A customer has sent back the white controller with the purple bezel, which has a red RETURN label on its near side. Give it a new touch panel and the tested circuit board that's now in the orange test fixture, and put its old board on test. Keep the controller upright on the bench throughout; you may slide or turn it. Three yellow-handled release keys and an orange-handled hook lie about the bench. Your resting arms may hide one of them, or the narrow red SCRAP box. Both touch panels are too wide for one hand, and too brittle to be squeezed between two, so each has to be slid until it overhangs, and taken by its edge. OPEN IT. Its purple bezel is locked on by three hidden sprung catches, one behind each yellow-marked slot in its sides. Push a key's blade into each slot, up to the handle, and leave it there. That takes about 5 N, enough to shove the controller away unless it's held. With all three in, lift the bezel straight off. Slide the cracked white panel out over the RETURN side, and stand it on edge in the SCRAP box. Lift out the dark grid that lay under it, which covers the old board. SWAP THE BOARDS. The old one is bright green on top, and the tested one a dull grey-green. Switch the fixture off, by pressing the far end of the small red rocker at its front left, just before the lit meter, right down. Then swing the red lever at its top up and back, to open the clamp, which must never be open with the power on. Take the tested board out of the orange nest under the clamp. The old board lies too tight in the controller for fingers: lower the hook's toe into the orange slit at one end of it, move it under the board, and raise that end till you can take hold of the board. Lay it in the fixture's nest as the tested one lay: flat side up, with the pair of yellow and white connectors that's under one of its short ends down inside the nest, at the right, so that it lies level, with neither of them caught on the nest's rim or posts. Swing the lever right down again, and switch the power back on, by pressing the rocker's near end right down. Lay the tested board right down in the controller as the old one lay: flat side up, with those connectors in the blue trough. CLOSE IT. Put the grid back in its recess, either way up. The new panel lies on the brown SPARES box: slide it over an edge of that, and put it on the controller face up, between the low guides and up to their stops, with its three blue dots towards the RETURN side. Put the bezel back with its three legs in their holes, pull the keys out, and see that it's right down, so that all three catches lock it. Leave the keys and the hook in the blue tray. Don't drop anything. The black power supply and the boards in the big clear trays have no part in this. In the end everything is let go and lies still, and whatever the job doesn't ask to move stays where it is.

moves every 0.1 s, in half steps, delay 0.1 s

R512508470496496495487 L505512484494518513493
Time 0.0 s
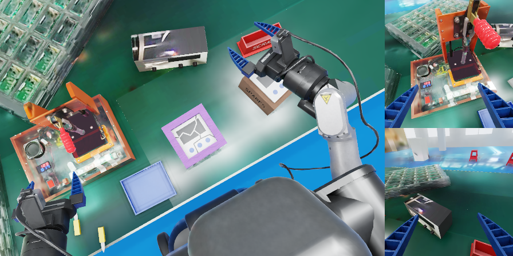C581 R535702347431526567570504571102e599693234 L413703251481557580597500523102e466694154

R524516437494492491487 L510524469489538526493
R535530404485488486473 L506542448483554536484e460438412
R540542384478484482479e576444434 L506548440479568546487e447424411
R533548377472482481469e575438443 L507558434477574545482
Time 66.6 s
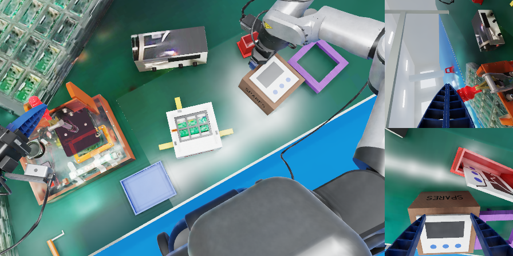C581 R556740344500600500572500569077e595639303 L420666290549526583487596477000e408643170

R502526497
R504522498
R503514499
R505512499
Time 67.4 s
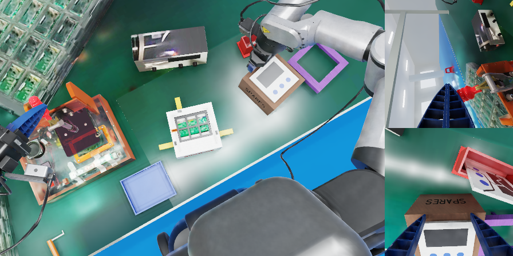C581 R557744343499600500572500569077e595641303 L420666290549526583487596477000e408643170

R522502490501512498500
R531504488501522498500
R538504483500528500500
R540504480500532500500
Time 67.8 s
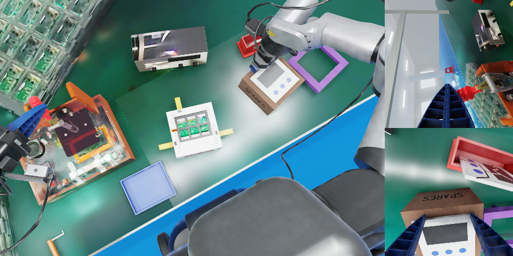C581 R561744341499600501582500558077e599639301 L420666290549526583487596477000e408643170

R541504476498532499500
R539504475498532499500
R529504480498522499500
R518504485499512497500
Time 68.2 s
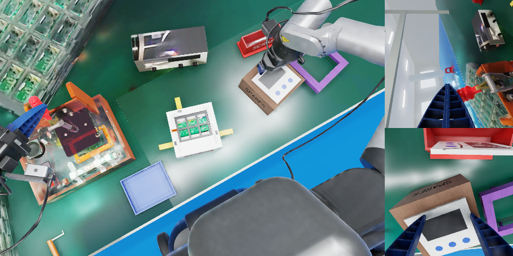C581 R567744338499600501592500539077e605637299 L420666290549526583487596477000e408643170

R508504491
R508504495
R508504495
R508504495
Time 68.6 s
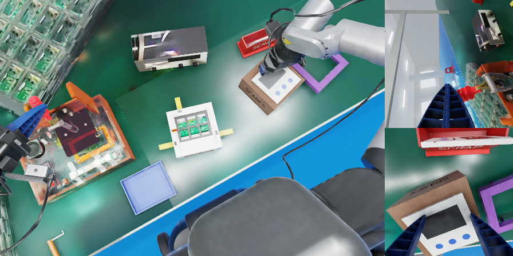C581 R568744337500600501593500536077e606636299 L420666290549526583487596477000e408643170

R507504497
R505504496
R505504496
R507504497
R507504497
R507504497
R505504496
R505504496
R507504497
R505504496
R505504496
R505498496
R505492496
R484494511498476499500
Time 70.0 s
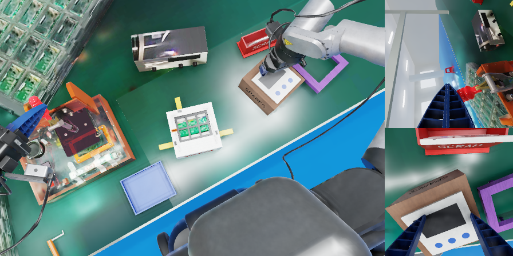C581 R569743336500600501593499536077e604637299 L420666290549526583487596477000e408643170

R459496524497452501500
R445498529499446502500
R445498529502446501500
R467506520502468501500
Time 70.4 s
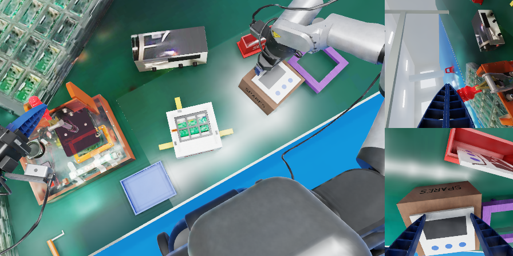C581 R560743341501600499572500570077e599639301 L420666290549526583487596477000e408643170

R489512507500494500500
R502514501
R502512497
R504508498
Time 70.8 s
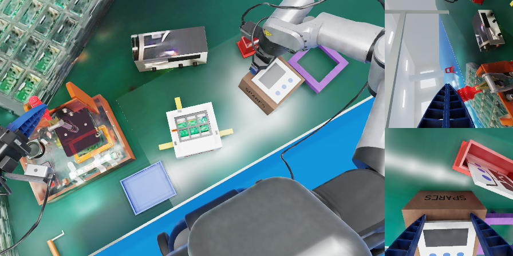C581 R558745342500600499570500571077e596641302 L420666290549526583487596477000e408643170

R505506496
R509506494
R511504490
R519504488498508499500
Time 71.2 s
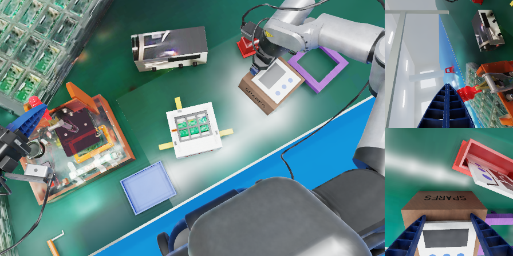C581 R559745341500600500570500571077e597640302 L420666290549526583487596477000e408643170

R523506489498516499500
R528504489498520499500
R530504485499522497500
R531504484499524497500
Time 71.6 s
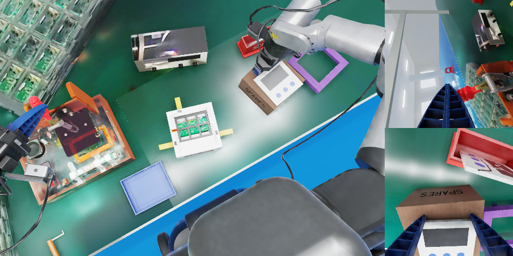C581 R563745340500600500580500560077e601639301 L420666290549526583487596477000e408643170

R529504483498522499500e527500486
R532504482498522499500e527500486
R530504481498522499500
R525504482499518497500
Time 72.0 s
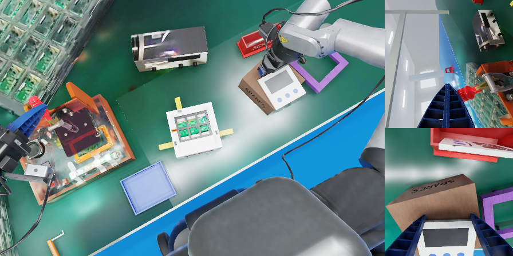C581 R568745337500600500589500546077e605639299 L420666290549526583487596477000e408643170

R519504484499514497500
R512504488500506500500
R509504494
R508504495
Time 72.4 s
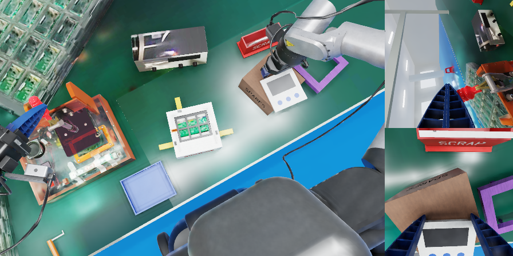C581 R569745336499600500591500540077e607637298 L420666290549526583487596477000e409642170

R505504496
R505504496
R506504494
R506504494
R505504496
R503490502 L487490478
R499476509 L473478456
R456472492503474502487 L466474444
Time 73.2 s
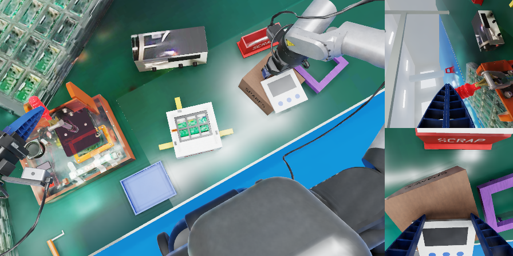C581 R570743335500600499591500541077e607637298 L418664286549526583487597477000e409640167

R413478466506444506487 L466476444
R394488440502436508479 L471532433487482478514
R396494432502442508485 L474584423477466458508
R399496427502446508478 L480616413470458449508e544520412
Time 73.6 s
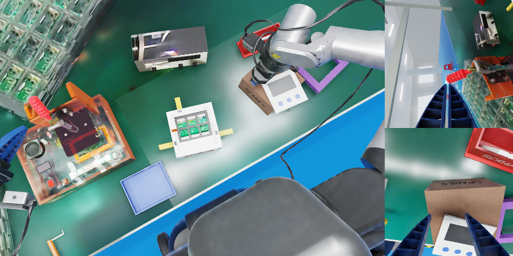C581 R551740326496600502568502573052e603637300 L411669273542525587505595470009e413636156

R399496424500446507485 L479606412472454450500e552526415
R400498422501446505478e459538513 L477600411474452454509
R400498422503448507485e451542512 L474598412473448456507
R397498419500450507490 L476598413473446456510
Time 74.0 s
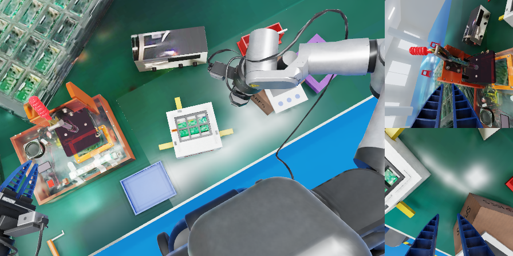C581 R531740311491600501535503593025e594642302 L406690255519532593549579462017e423639140

R400498422501448505500 L479596412474446454507
R400500425503444507500 L479596412476446455509e549502455
R402502426503442507500 L478596414475444457507e542502465
R418508446502448504500 L480594413477444458510
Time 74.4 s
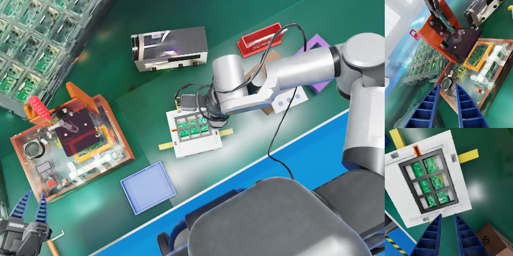C581 R511740295487599498496502600022e581648304 L400710238494547588584550479029e432638132

R435512465503456502500 L485596413477446458507
R468508487502478501500 L485598413475446457500
R489502495500494500500 L485598413474448458500
L484598411473452460500
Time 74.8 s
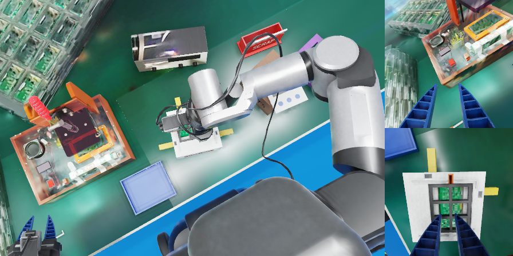C581 R503741291487599496477501597022e572650305 L395730219479566572598519511035e433636131

Re492486505 L484600408471452463500
Re494484506 L483598410469456467500
R501500505 L483596410468460469500
L481578423470470480500
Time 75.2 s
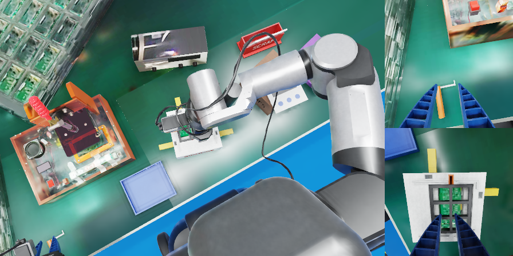C581 R503741291487599496476501597022e571649305 L392751199479586547591500542035e426635137

L484562438475480487500
L493532470488490493500
L496508495
hold
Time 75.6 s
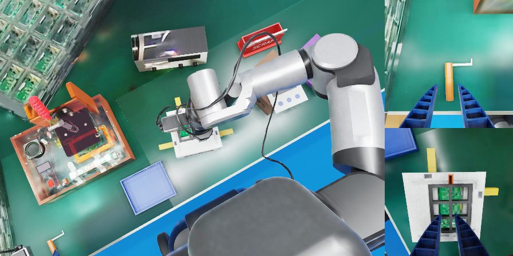C581 R503741291487599496476501597022e571649305 L390759191480591535587500550035e420635144

hold
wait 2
R498516503 L501518503500500500494
R495532504 L501536505500498500494
R498534499 L501534505
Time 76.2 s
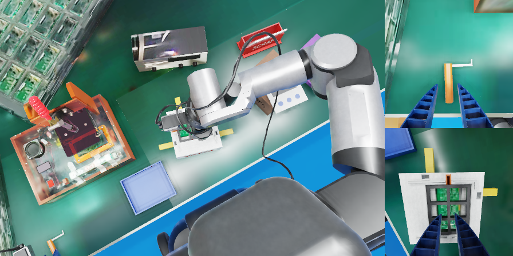C581 R502744292487599496477500597022e570650305 L390763192480592535586500551030e420638144

R500526496 L500524504
R499518497500500500491 L499514502500502500493
R499512497500498500491 L501510503502502501493
R501506498500498500482 L499504502502500501473
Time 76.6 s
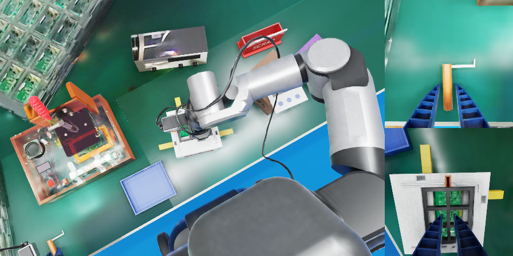C581 R502748292487599496477500597014e570652304 L390767192480591535586500550024e420642144

R501504498500500500486 L500502500500500500476
R499502497500500500495 L498500499500500500486
R499502497500500500495 L498500499500500500486
R499502497500500500495 L501500498500500500486
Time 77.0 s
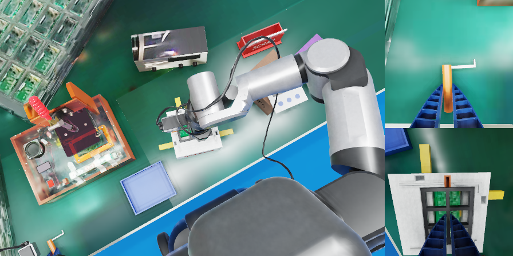C581 R502748292487599497477500597006e570652304 L390767192480591535586500551015e421643144

R499502497
R500502496
R500502496
R500502496
R499502497
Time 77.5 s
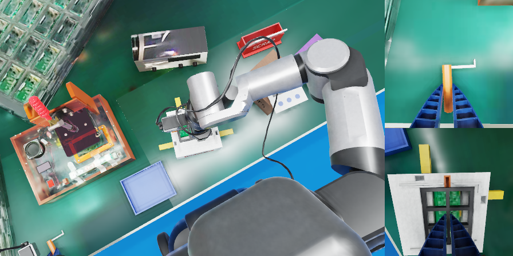C581 R502748292487599497477500597006e570652304 L390767192480591535586500551015e421643144

R501502498
R502502497
R500502496
R499498497
R501496498
R501486498
R499478497
R497468498
R497462501
R480432495505526491495
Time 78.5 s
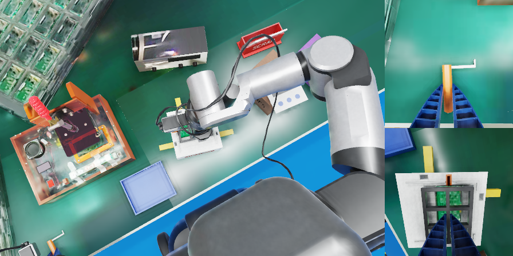C581 R503743291487599496477501597006e568649305 L390767192480591535586500550015e421643144

R465406488509552482495
R490400494508542486495
R538412514505534489495e505422515
R581452536499510497495e572428516
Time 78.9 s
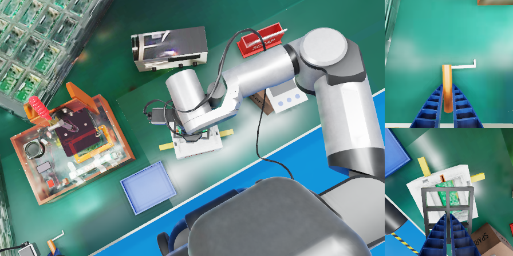C581 R505725290500600501511499599005e567641306 L390767192480591535586500550015e421643144

R599484556500486504495
R612524554496478507495
R603544551494472510495
R591572544495472509495
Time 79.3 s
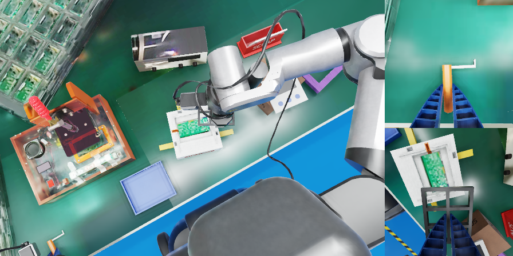C581 R524727302493600499493501600006e586634306 L390767192480591535586500550015e421643144

R575590539496476510495
R557608521496484507495
R548618510498490503495
R530614493499492502495
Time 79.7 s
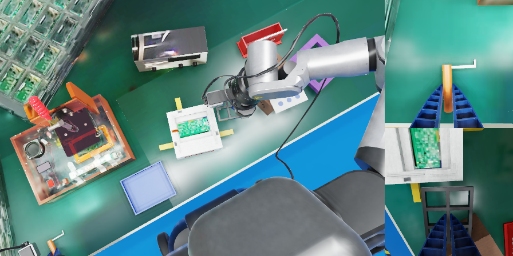C581 R535747308486599496478501597006e597640302 L390767192480591535586500550015e421643144

R524606487
R512580488
R506556494e493544489
R498530499e499530490
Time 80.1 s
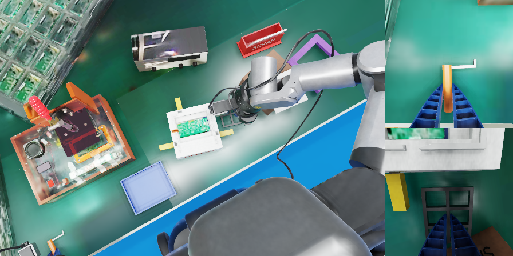C581 R538764306487599496476501597006e595649301 L390767192480591535586500550015e421643144

R499514497
R497504501
hold
hold
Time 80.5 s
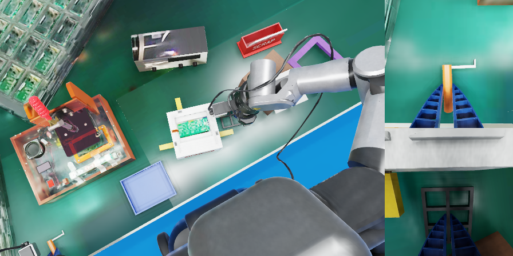C581 R538766306487599496477501597006e595652300 L390767192480591535586500550015e421642144

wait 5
R500500500502500501514 L500484500
R500500500502500501513 L500470500
R501498498500500500509 L518448536499500521490
R503498499 L518460536500500523490
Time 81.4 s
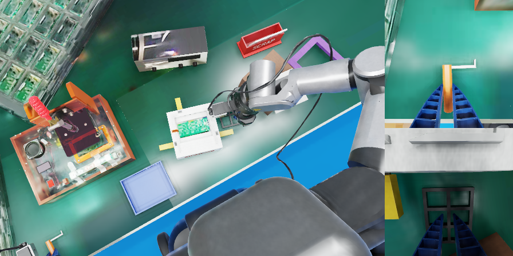C581 R538766306487599497476500597017e595652300 L392761195474590534587506550015e424642141

L528444557506500529490
R500482500 L538430572502504543490
R500464500 L560418598507510546490
R474428484489510519519 L563424592503516544490e551580494
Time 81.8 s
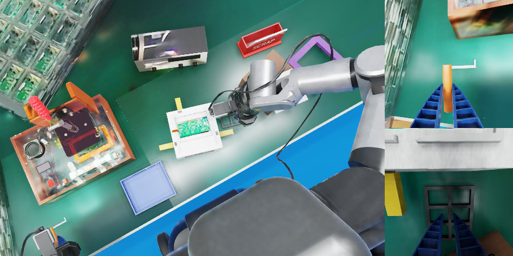C581 R538763306487599496476500597017e598650299 L399748208450578537583531546015e436652132

R451404465476518535519 L570428597504520543490e539582512
R435402479472518542529 L573434599503528542490
R424410491471516543521 L579440597502532539490
R416442491487508553516 L582448597503538537490
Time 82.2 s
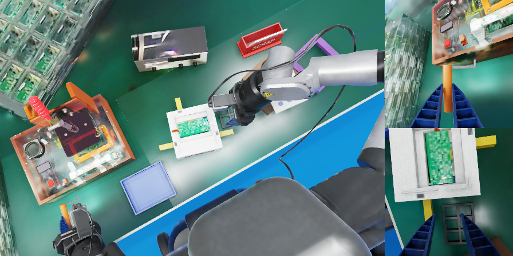C581 R524743299458588480485516598053e605645297 L413733228436559549576558530015e445668134

R412470475501500564506e541550460 L586456597505542534490
R436498456510494548500e531562460 L586466597505546531490
R447512456517492534500 L587474595506550529490
R468506469507494519500 L587482595507554527490
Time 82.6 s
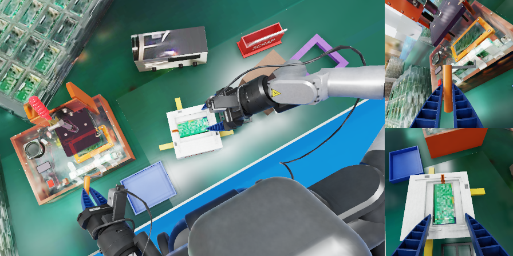C581 R508740294429568483477499597058e611651292 L430724248444541572566575508015e448677140

R492502486 L587488595507554527490
L587494595510554530490e488526539
L589500596511556528490e486528546
L586512593511556528490
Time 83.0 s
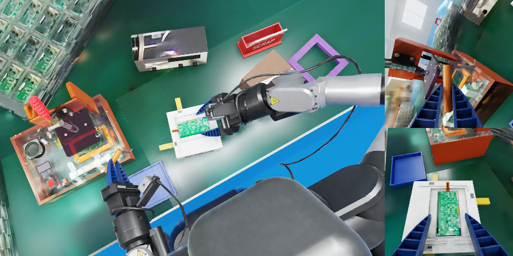C581 R507741293428567483477500597058e611654290 L449723268471527592548587490015e444682148

L585514592516554528490
L591526581515554533490
L595532574517554538490
L581536545511546540490
